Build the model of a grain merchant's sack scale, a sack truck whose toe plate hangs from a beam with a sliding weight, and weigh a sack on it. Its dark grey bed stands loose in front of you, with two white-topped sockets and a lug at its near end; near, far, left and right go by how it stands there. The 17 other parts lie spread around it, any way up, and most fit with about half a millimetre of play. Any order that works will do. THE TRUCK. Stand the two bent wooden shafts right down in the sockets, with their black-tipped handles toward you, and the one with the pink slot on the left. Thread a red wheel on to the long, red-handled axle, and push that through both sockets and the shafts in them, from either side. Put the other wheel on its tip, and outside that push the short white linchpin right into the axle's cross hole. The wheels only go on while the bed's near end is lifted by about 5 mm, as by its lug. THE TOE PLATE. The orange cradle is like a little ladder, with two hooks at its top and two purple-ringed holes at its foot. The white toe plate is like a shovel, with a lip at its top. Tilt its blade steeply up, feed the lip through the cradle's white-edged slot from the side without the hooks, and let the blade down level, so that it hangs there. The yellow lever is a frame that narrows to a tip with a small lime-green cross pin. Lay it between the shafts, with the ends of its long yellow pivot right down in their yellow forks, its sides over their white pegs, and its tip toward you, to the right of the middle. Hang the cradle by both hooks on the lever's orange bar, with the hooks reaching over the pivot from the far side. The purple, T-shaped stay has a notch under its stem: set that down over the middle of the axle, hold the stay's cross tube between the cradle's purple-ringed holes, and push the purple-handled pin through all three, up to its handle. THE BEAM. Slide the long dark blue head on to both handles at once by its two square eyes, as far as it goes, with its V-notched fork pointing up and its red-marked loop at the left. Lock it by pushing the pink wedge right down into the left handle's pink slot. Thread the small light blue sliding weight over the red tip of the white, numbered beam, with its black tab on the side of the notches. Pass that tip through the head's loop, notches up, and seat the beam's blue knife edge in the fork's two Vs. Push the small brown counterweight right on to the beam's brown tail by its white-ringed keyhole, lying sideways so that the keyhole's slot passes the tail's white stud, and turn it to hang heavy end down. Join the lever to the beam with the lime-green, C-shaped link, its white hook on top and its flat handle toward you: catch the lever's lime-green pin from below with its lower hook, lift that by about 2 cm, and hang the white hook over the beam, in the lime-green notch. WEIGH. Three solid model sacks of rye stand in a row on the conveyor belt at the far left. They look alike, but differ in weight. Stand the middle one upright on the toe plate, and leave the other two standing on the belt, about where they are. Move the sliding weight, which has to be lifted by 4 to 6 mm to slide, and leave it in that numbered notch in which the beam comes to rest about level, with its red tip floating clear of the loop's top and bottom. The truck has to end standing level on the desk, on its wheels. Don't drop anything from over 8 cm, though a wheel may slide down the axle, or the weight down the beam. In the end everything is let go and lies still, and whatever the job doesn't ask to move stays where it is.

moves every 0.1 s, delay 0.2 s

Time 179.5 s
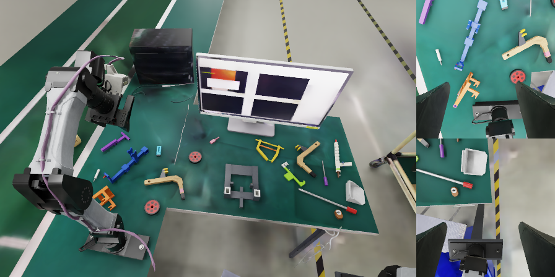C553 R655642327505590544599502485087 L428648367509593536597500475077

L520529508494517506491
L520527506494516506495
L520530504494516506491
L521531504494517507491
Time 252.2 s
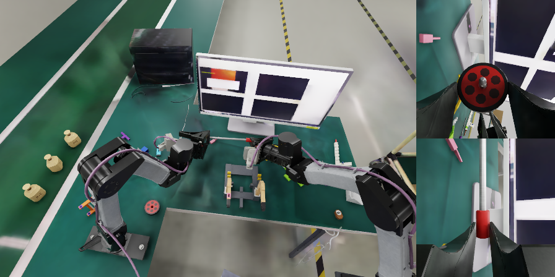C553 R543691391431534564505414551016 L503689389532524592507403523059

L524502501
L524502501
L523502501
L523502501
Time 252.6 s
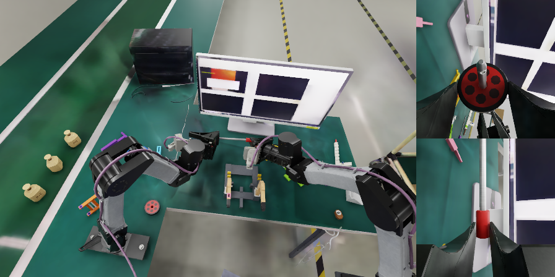C553 R543691391431534564505414551016 L512690388533524592507403523059

L514502501
L513502501
L513502501
L515502501
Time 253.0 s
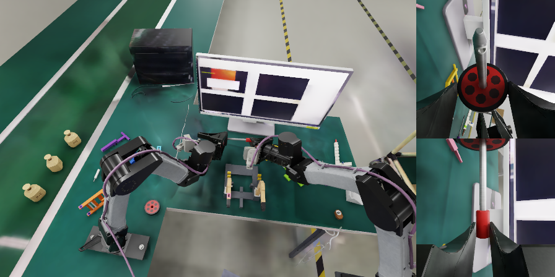C553 R543691391431534564505414551016 L519690388532524592507403523059

L509501501
L507501501
L507501501
L508501500
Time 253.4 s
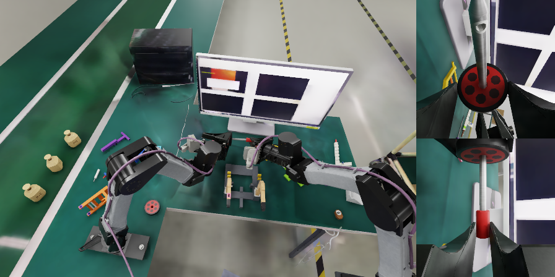C553 R543691391431534564505414551016 L523691388532524592507403523059

L508501500
L508502500
L508501501
L505501500
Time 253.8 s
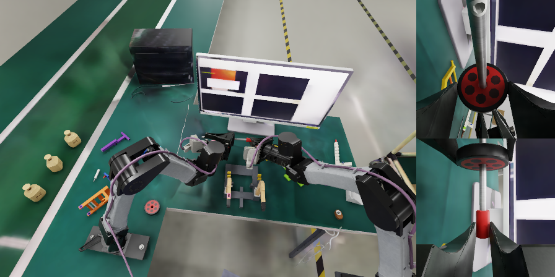C553 R543691391431534564505414551016 L526691388532524592507403523059

L503501500
hold
hold
hold
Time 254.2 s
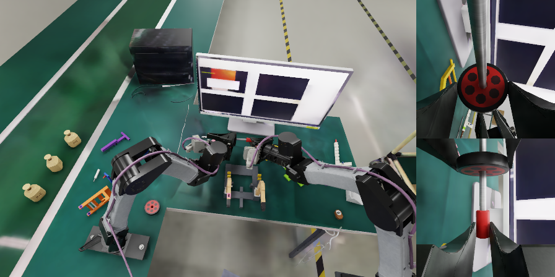C553 R543691391431534564505414551016 L527691388531524592507403523059

hold
R511499502496500497490 L500501500499500500514
R521497504493500495490 L500501500499500500512
R532490502490500493490 L493495498501500499510
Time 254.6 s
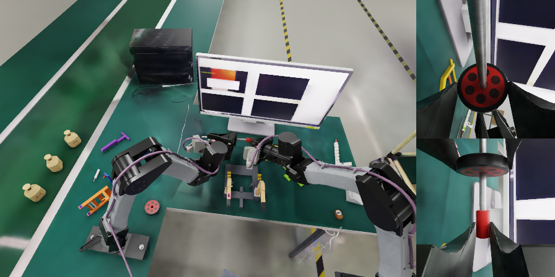C553 R543692391432536563504415552016 L527692388531525592508403524059

R543478503490501493490 L485489497502499498500
R544475504492502494490 L479489497502497498500
R542473501493501496490 L473483491501497500490
R533458496495498499490 L472477485500498501490
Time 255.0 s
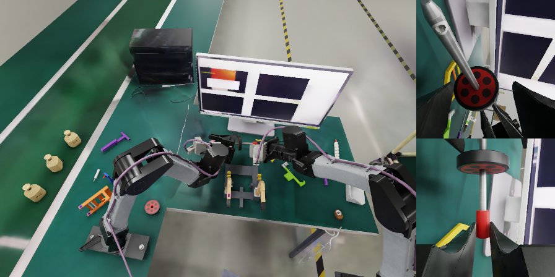C553 R555697389438556555496428569016 L527692386534524591507403523071

R528444493497497501490 L472473481500498501494
R527440494499497503490 L477468479499498501483
R528447491499497503490 L480468477498498502483
R529457488497497502490 L485464474498498502491
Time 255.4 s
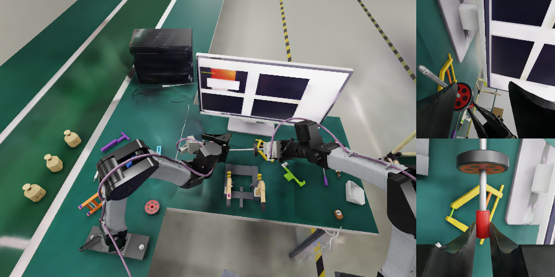C553 R569695385444569545493442581016 L520684382531525592507403524053

R518464492500496503490 L488473480
R517467491500497504490 L489473479500499502494
R521470486498497504490 L490473476499499505494
R528471482496498503490 L492464472499500506500
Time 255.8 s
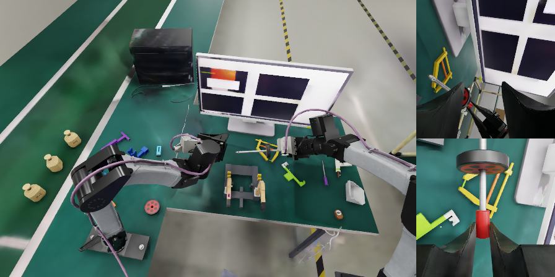C553 R578693380446575538493450587016 L518675376530528591510404526043

R519471489500498504490 L495462482
R518476487499497504490 L498465483502500504500
R521484481496497504490 L501475480500501510500
R527488477494498504490 L504475475500502513500
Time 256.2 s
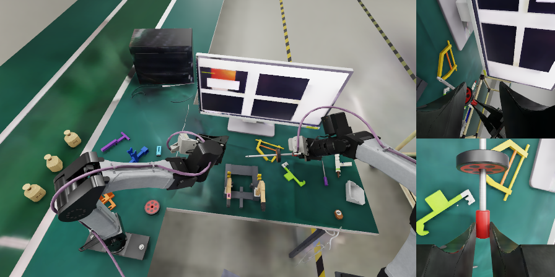C553 R587692374447579530494461592016 L517667368529533590519406529039

R528491476494499505490 L507471476502502512500
R527496472493499505490 L508472478503503512500
R525500471493498505490 L508476479504504514500
R524502470493499506490 L513484476504505514500
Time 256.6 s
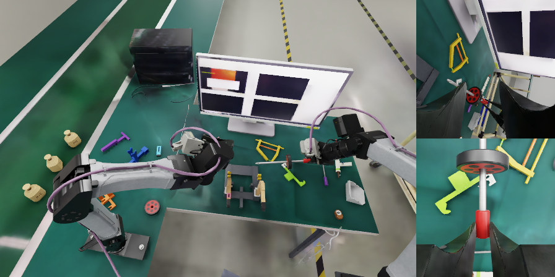C553 R598695366447582521497474596016 L521661359527539588534411529039

R522502470493499507490 L519491472504507515500
R521502469492499508490 L523497470503508516500
R518500468493500509490 L524501470504509514500
R515500467493501510490 L524501471504509510500
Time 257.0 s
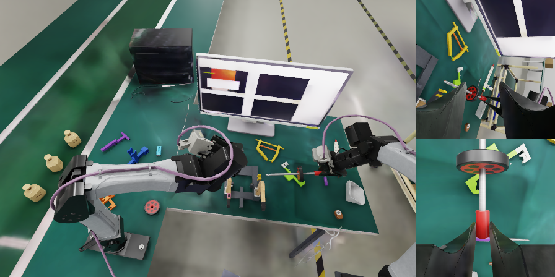C553 R608701356446583510500489599016 L528656348530540587547415523039

R513499465493501510490 L523504470504509510500
R506495476497500509490 L514505480503506509500
R496496480498500509490 L515507480503506508500
R488497479498501509490 L517507477503507507500
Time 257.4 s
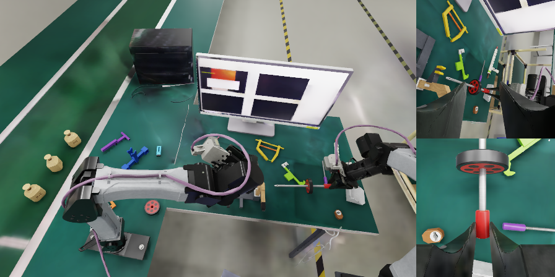C553 R615705345441581501504501600016 L536655337537539584553416515039

R485500473496502510490 L523508470503509506500
R487496480497502509490 L515509478503506506500
R481495490500502507490 L515509478503506505500
R475496497502502506490 L517509475503507504500
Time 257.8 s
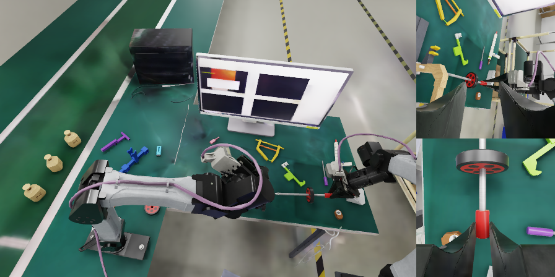C553 R613708338438578496505508600016 L543656328543538581556418509039

R470499495501502506490 L521510468503509504500
R476496493499502506490 L514510477503506505500
R479497493499502505490 L512515478503506507500
R480499496500501505490 L511519476504506507500
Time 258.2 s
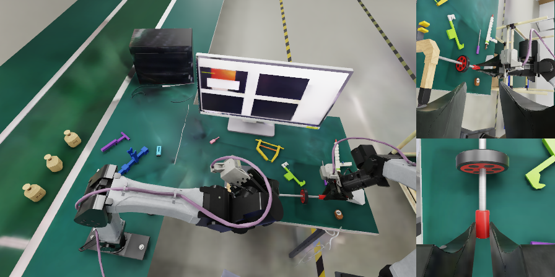C553 R607711338437577498505507600016 L548658318550537578556417503039

R478503495500501505490 L514523469504507508500
R483501494499501504490 L509520477504506508500
R489498492498501504490 L503526482505504510500
R493498492498501503490 L499531484506504512500
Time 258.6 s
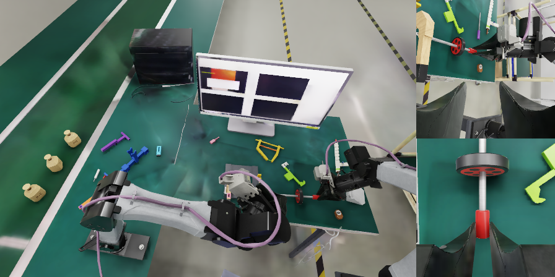C553 R603712340436577500506505600016 L552662310554538575559419499039

R494498493499500503490 L497541480507504514500
R495498493 L496536486506503513500
R495497493 L488542494506502516500
R496497495 L481547499507500518500
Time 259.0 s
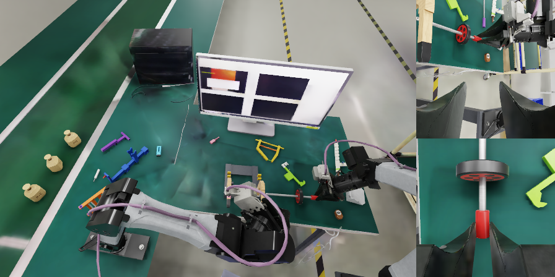C553 R602713339435576500507506600016 L554670301555539574564424492039

R497497498 L476555499509500522500
R498497500 L480546499508500518500
R499497501 L477543504508500518500
R499497501 L472542509508499519500
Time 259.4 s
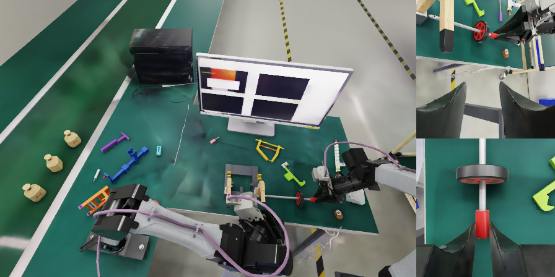C553 R601713337434575499506507600016 L551681300551542575573433488039

R499497501 L467547511509498522500
R499497501 L464549513510498523500
R499498501 L462547514510498522500
L461543514510498521500
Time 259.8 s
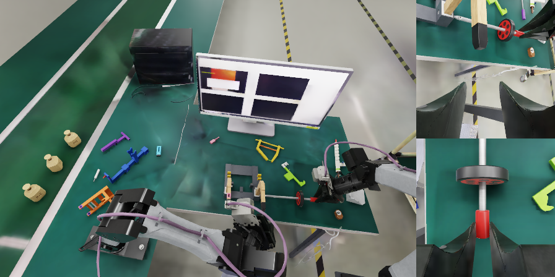C553 R601712337434575499506507600016 L544691302543544579583446485039

L459540516510498522500
L458539517510498523500
L461534517510498521500
L462534521511497523500
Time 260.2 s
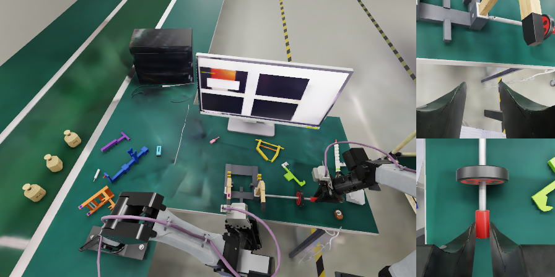C553 R601712337434575499506507600016 L535702305534545583591462483039

L463533524512496525500
L470525520510496520500
L486517524509494515500
L500508525508493511500
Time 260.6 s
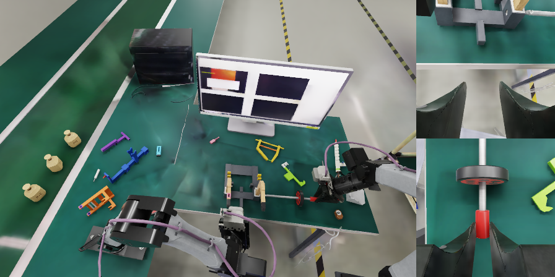C553 R601712337433575499506507600016 L526712310522543588597485482039

L507506527508493509500
L502505520506495506500
L502503516505497504500
L503502513504498504500
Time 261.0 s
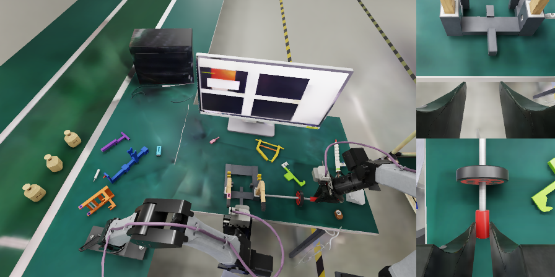C553 R601712337433575499506507600016 L528715316513539591599495488039

L503502513504498504500
L501503512504498506500
L499504512503499506500
L500504512503499506500
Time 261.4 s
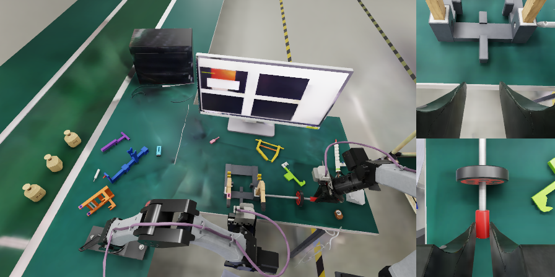C553 R601712337433575499506507600016 L532715317512538592599494490039

L499503512503499506500
L499504511503499506500
L496504509503499506500
L494504508503500507500
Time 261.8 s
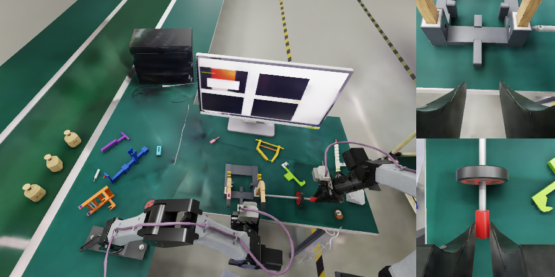C553 R601712337433575499506507600016 L534715319511538592599493490039

L492503507503500506500
L492503507503500506500
L491504507502499506500
L491504507502499506500
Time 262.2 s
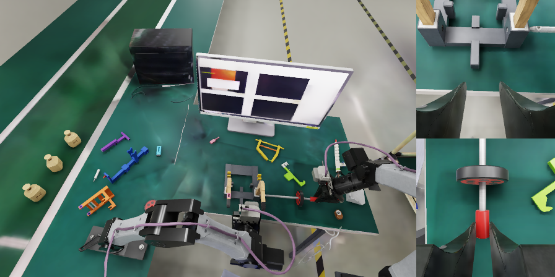C553 R601712337433575499506507600016 L535715319511537592599494490039

L493504506502500505500
L495502504502500504500
L495502502501500503500
L497503501
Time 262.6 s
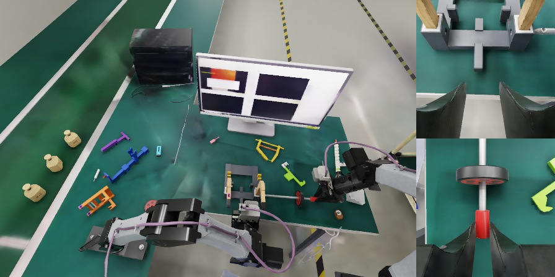C553 R601712337433575499506507600016 L534715321510536593600498491039

L497503501
L497503500
L497502500
L498501500
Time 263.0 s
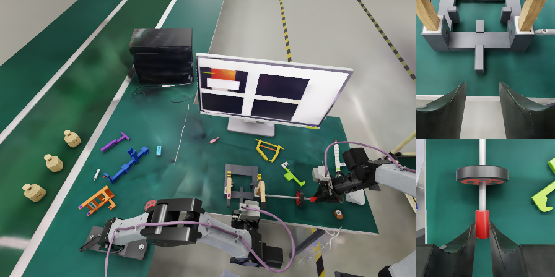C553 R601712337433575499506507600016 L533715321509535593600498491039

hold
hold
hold
L500502506
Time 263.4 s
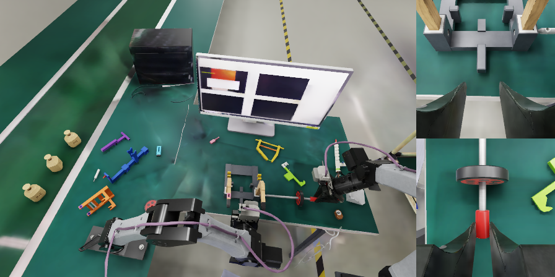C553 R601712337433575499506507600016 L533716321509535593600499491039

L500503513
L500503517
L499500516
L501496511
L500496508
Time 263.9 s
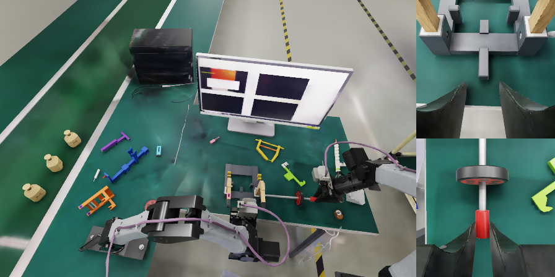C553 R601712337433575499506507600016 L533719326508534594600499492039

L500497508
L500498506497500501500
L500499506496501501500
L502500506496501499500
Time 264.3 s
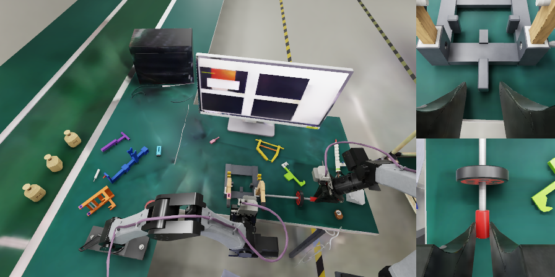C553 R601712337433575499506507600016 L533719329508532595600500491039

L501500505496501500500
L500500502495501501500
L500500500494501500500
L501500499494501500500
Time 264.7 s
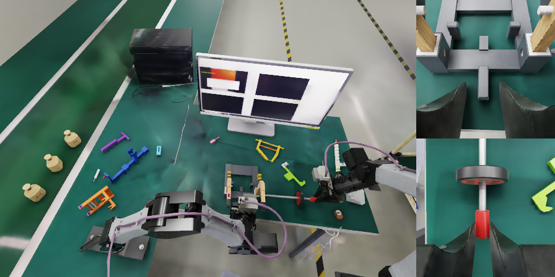C553 R601712337433575499506507600016 L533719331508530595600500491039

L501500499494501500500
L501500499494501499461
L501500499495501499461
L501501498497501500484
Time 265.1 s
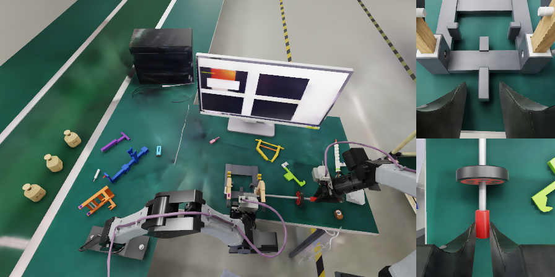C553 R601712337433575499506507600016 L533719331508531595600501491028

L500500498498500500490
L501499498498500500489
L501499498498500499489
L501499499
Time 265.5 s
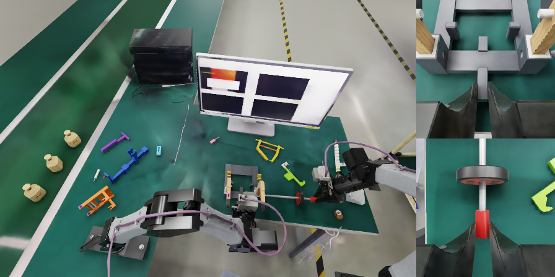C553 R601712337433575499506507600016 L533719331509533594600500491012

hold
L501499498
L501499499
hold
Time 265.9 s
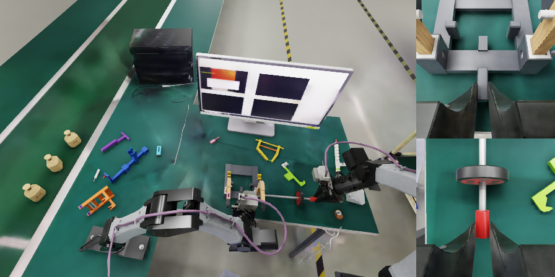C553 R601712337433575499506507600016 L533719331509535593600499491012

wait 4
L501497499499500500490
L501495500
L501494500497500500490
L501492501496500500490
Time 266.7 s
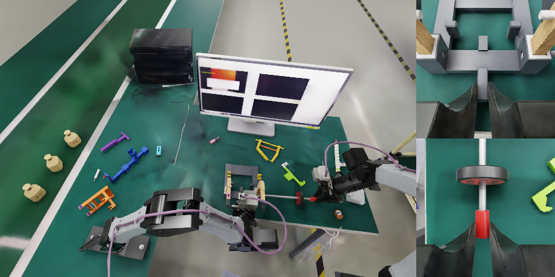C553 R601712337433575499506507600016 L533719331508536593600499491012

L501490500496501500490
L501489500497501500490
L501489501
L501489501
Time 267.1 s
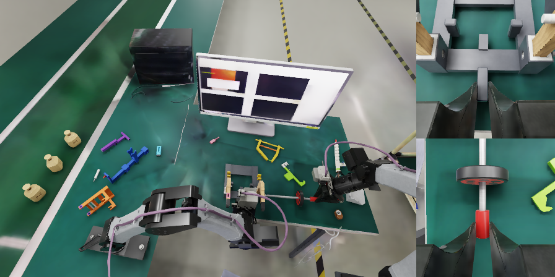C553 R601712337433575499506507600016 L533719331508541591600499492012

L502489502
L502489502
L502489502
L501489502
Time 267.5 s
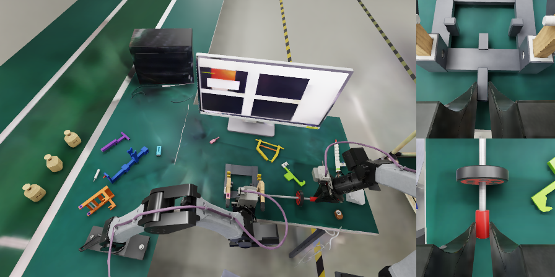C553 R601712338433575499506506600016 L533719331508543590600499492012

L502489502
L501490502
L501490502503500499490
L501490502503500499490
L501491502503500499490
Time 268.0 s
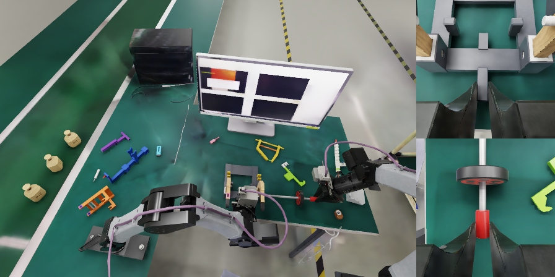C553 R601712338433575499506506600016 L533719331508544589600500491012

L501491502504500499490
L501491502504500499490
L501492502504500499490
L501492502504499499490
L501493502504499499490
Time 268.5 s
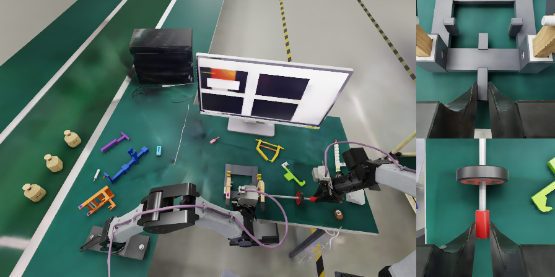C553 R601712338433575499506506600016 L533718331508545589600500491012

L502493502504499499490
L502493502503499499490
L502493502503499498490
L503493502503499498490
L502494503503499498490
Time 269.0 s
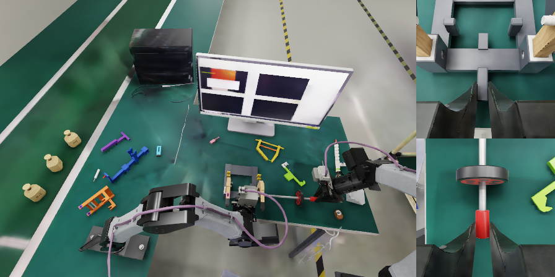C553 R601712338433575499506506600016 L532718331508545589600501491012

L503494503503499498490
L503494503502499498490
L503494503502499498490
L502495503
L501496503
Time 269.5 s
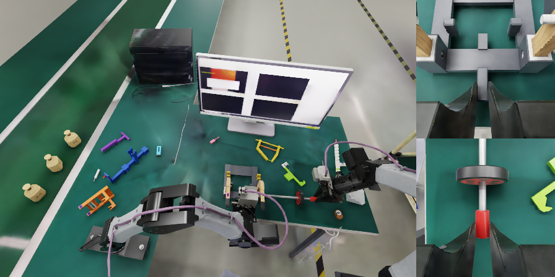C553 R601712338433575499506506600016 L533718330508544589600501491012

L501496503
L501496503
L501496503
L501497503
L501497503
L501497503
L500497502
L501497502
L501497502
L501497501
L500498501
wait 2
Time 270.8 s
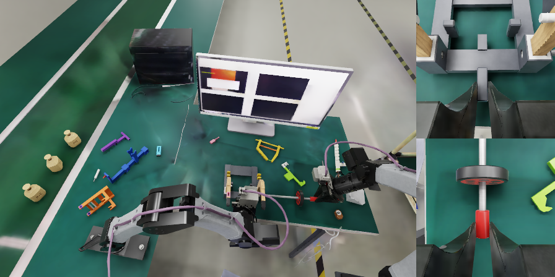C553 R601712338433575499506506600016 L533717330508543590600500491012

hold
R499500500
R498499500
R497499501500499500490
R496499502
R495500503500498500490
R495502502
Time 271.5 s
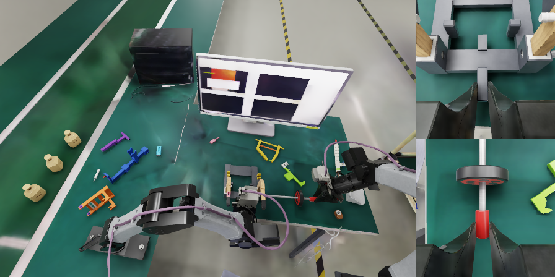C553 R600712338433575499505506600016 L533717330508543590600500491012

R495503502499498500490
R495505500
R494505500498498500490
R492506500498497501490
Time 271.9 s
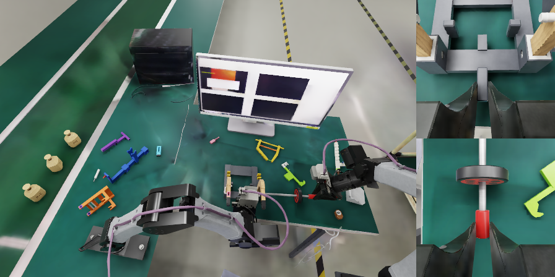C553 R599710340434575500504503600016 L533717330508543590600500491012

R490506500497497501490
R489507500497497502490
R489506498497497503490
R489506496496497503490
